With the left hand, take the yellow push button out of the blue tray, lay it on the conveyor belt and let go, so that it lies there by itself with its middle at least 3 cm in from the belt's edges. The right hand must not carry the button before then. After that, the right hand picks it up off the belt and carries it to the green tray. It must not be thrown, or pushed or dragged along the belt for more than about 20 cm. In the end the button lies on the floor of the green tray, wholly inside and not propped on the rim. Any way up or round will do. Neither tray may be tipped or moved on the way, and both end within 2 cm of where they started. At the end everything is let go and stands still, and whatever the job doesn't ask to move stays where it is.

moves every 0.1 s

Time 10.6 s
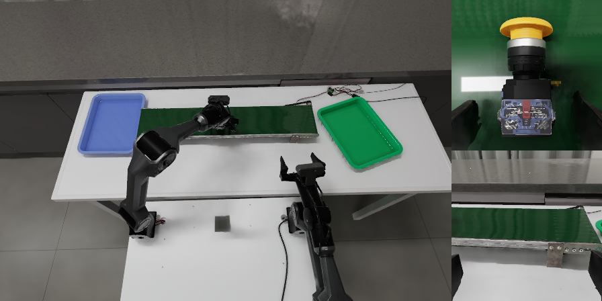C562 R558696346490518598599500511100 L491718391498592540600501501068

L499502500
hold
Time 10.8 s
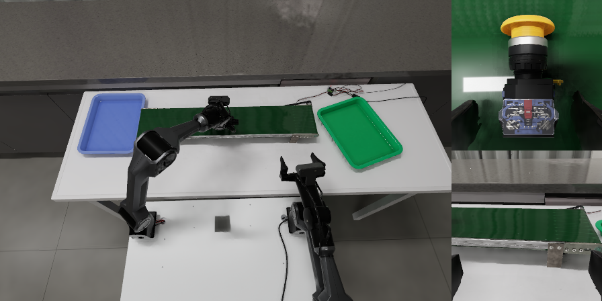C562 R558696346490518598599500511100 L491718391498592540600502500068

hold
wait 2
R495491502496498502500 L500489495
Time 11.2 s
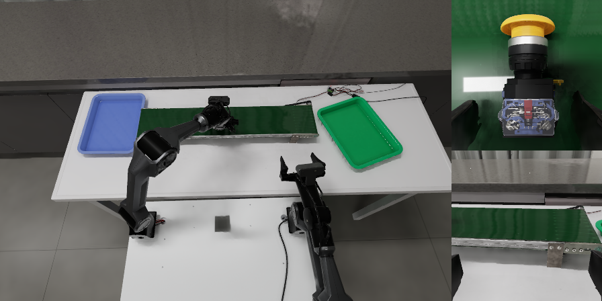C562 R558697346490518598599500511100 L491718391498592540600502500068

R490482503491495503500 L500478489
R484470508486493505500 L499462482
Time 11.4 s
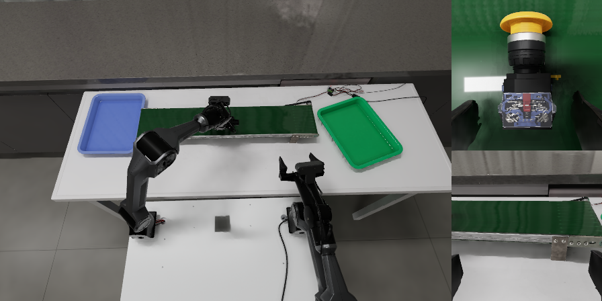C562 R556697346487525596599503513100 L491716390497592540600503500068

R480456512484492506500 L497448477
R477453519482492507500 L480448475503500499500
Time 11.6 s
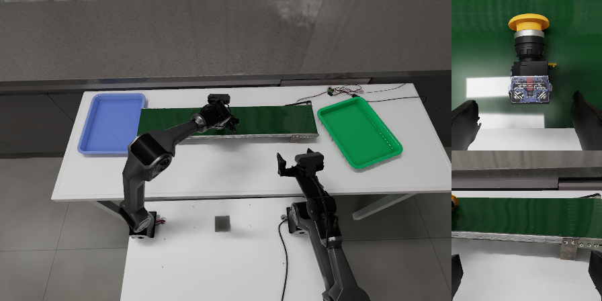C562 R553691348481535592598507517100 L490708386497591541600503499068

R474455524481493506500 L464453474505501499500
R470460531480495505500 L446470478507501499500
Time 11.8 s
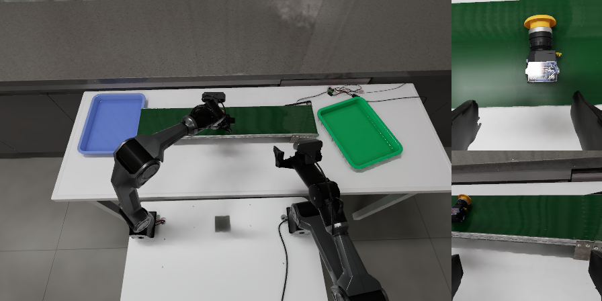C562 R548685352475545586597513521100 L485700381499590543600502499068

R467463536479496503500 L434484484508502500500
R463469543479499501495 L429492490509502500500
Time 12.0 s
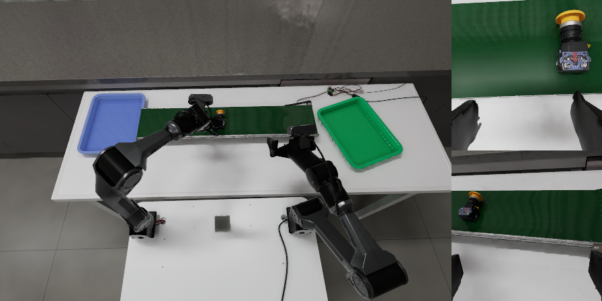C562 R543681357473556578596518521099 L473698378499588547600502498068

R459474546479500499495 L430495491509503500500
R452483548480501497491 L432495491510503500500
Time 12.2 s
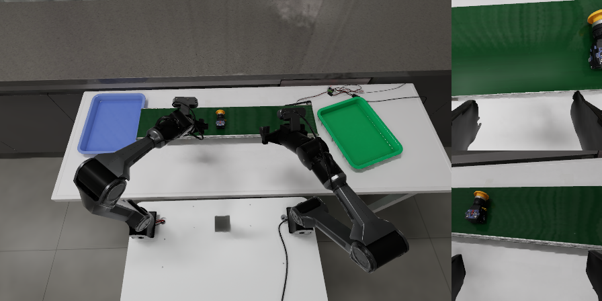C562 R535679365473567569596520519094 L461696376500586551600502497068

R449490548481502495494 L433496492510503499500
R446500545483504493492 L437497493509503499500
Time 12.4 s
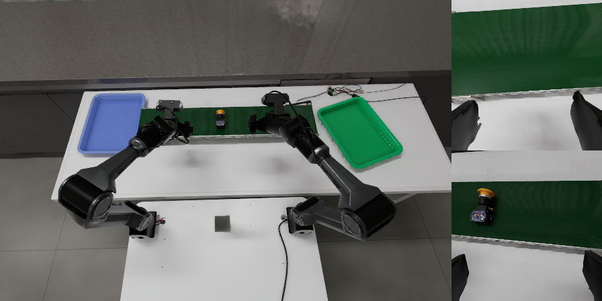C562 R525681373475576560597519515089 L449695374500583556600503496068

R445504541486505492494 L443499493508503499500
R446510535488506491492 L455500495506503498500
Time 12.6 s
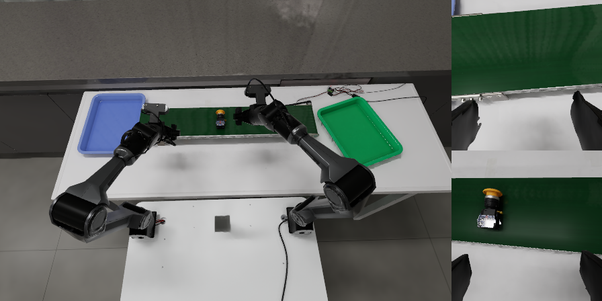C562 R514685379480583552598516511084 L439694371500580559600504495068

R447514531490506490495 L464500497505503498500
R452515524493507490494 L481500502504502497500
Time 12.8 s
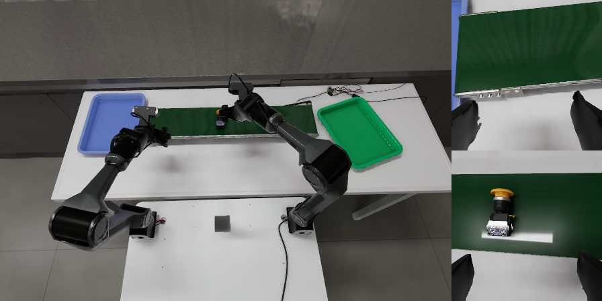C562 R504692384486588546599512508080 L432694369501580561600504493068

R457515518495507490495 L494501505503501497500
R467509512498507491495 L502501508502500496500
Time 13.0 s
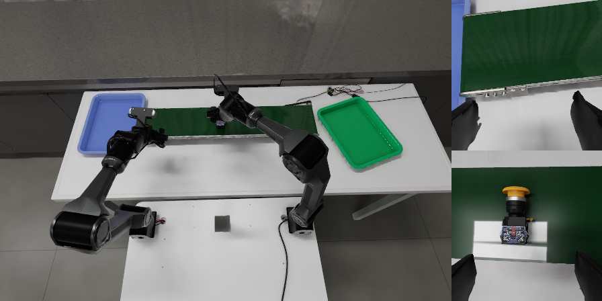C562 R495699387492591541600507505076 L431694369502579561600504491068

R476502508500506492500 L503501509501499496500
R491488505502505495500 L503501509501499496500
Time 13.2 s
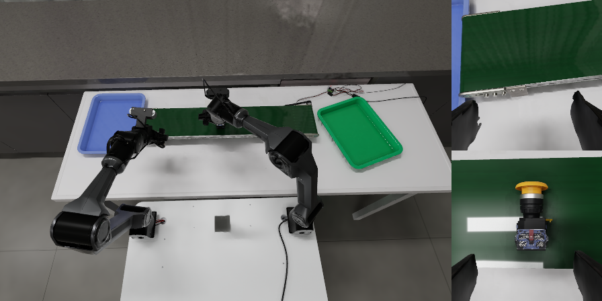C562 R489705388496592538600503503075 L431694369503579561600504491068

R503477503504503497500 L503501509501498496500
R510469502505502498500 L503501508501498497500
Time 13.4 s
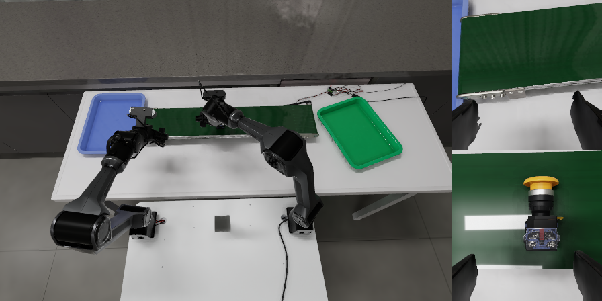C562 R487707387497593538600502502075 L431694370503579562600502491068

R512466502505502499500 L502501506
R512466502505502499500 L501500504
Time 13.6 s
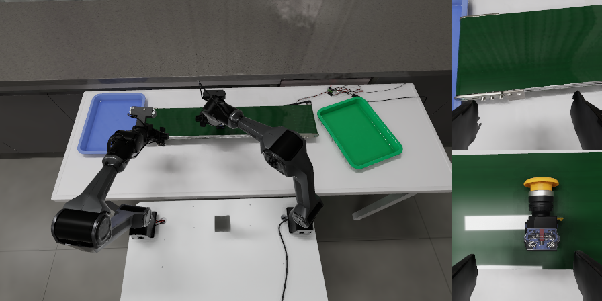C562 R487706388497592538600502502075 L432695370503579562600502492068

R513467502505502499500 L501499502
R512471501504502499500 L501499501
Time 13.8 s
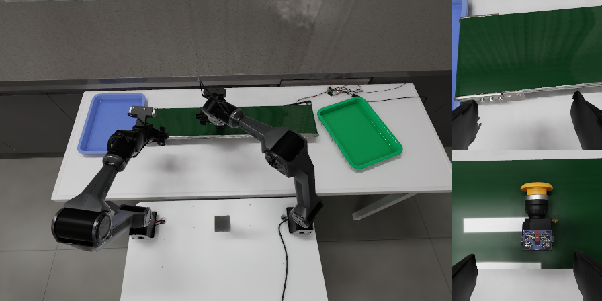C562 R489703388498592540600501502075 L432695371504578562600501493068

R509478500503501499500
R505489500
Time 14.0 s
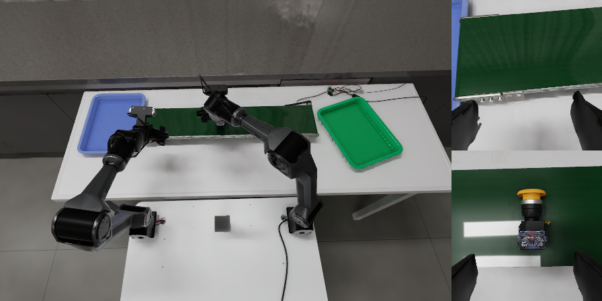C562 R490699388499591542600501501075 L432695371504578562600501493068

R503497500
hold
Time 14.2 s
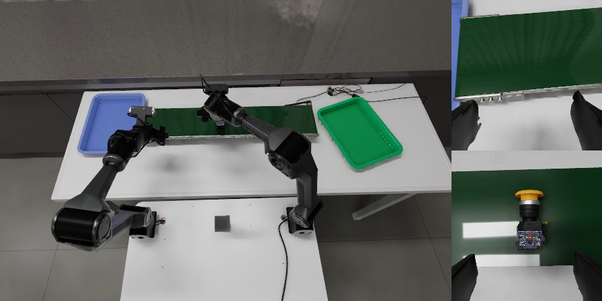C562 R490698388499591542600501501075 L432694371504578562600501493068

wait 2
R501511503
R502522506499499499500
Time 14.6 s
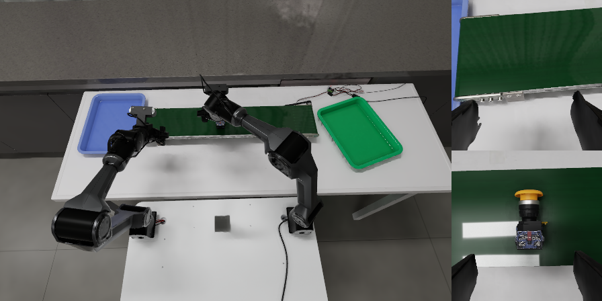C562 R490699388499591542600500501075 L432694371504578562600501493068

R502534510498499499500
R501543513497499498500
